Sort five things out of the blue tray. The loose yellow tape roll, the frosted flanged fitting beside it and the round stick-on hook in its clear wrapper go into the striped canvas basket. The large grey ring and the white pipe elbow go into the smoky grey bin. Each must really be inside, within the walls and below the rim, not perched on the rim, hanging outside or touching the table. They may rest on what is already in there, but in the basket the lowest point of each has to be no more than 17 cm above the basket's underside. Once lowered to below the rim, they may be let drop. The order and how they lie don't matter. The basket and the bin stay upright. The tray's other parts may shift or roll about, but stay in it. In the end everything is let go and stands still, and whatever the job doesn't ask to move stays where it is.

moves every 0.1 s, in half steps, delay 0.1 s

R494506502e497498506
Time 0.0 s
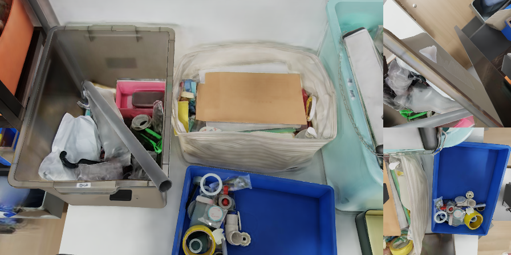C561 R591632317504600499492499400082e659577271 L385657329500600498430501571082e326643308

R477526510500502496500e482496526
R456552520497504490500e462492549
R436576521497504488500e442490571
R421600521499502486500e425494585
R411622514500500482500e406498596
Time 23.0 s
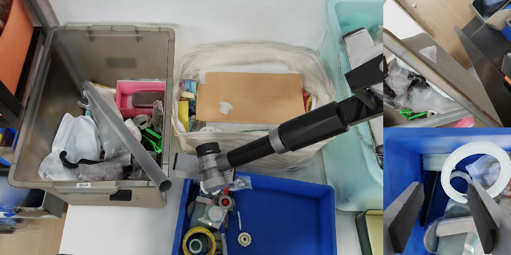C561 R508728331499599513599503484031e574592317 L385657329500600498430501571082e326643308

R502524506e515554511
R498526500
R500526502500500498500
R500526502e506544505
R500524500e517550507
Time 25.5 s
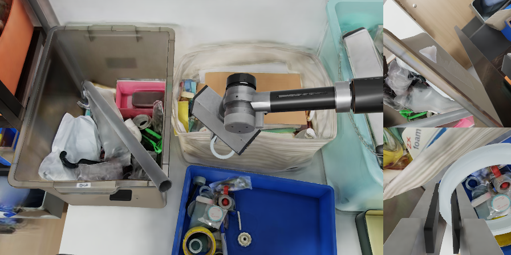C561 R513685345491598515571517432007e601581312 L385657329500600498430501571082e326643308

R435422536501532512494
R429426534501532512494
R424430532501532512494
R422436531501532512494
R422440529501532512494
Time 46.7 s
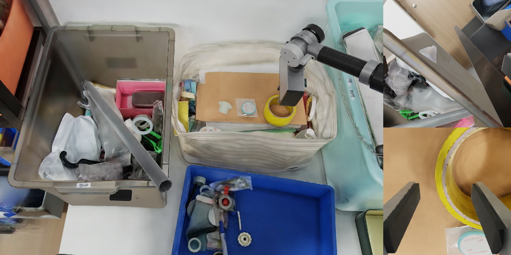C561 R567706393501599514491514401036e617603313 L385657329500600498430501571082e326643308

R500420496
R501400492
R500400474
R500408454
R502434452
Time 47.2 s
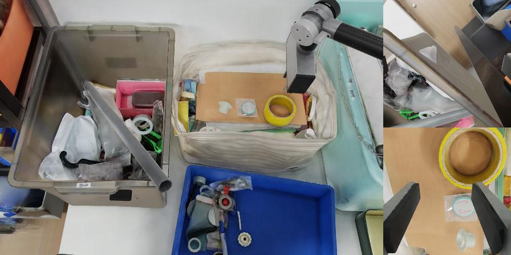C561 R567685387501599514491514401036e621592310 L385657329500600498430501571082e326643308

R502456458
R500478478
R502494498
hold
hold
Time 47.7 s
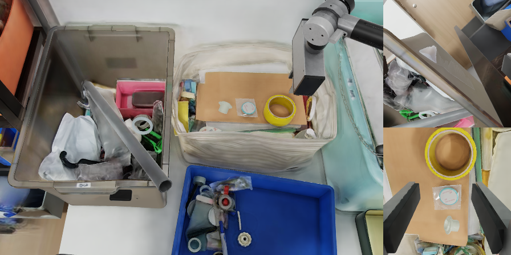C561 R567677380501599514491514401036e626585305 L385657329500600498430501571082e326643308

hold
hold
hold
hold
hold
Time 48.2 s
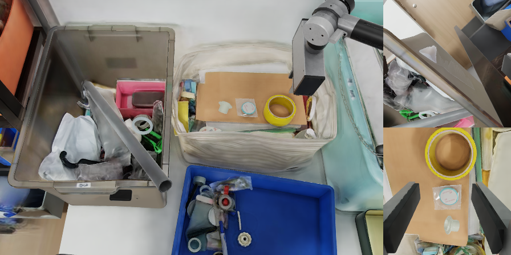C561 R567677380501599514491514401036e626585305 L385657329500600498430501571082e326643308

hold
hold
hold
hold
hold
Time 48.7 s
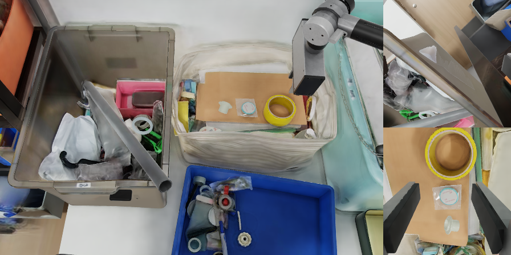C561 R567677380501599514491514401036e626585305 L385657329500600498430501571082e326643308

done
